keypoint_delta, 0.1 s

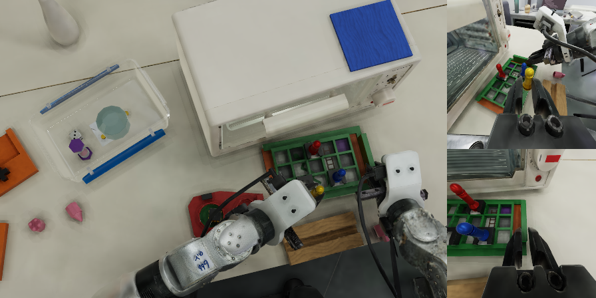R 242 791 177, -15 62 77, 98 0 20, 9. L 138 735 129, 78 40 49, 53 0 -85, 10. Camera 819, 0 97 26, 100 0 0

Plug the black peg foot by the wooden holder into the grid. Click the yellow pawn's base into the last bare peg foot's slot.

R500500500509500502492500498 L500514499494499510505499493
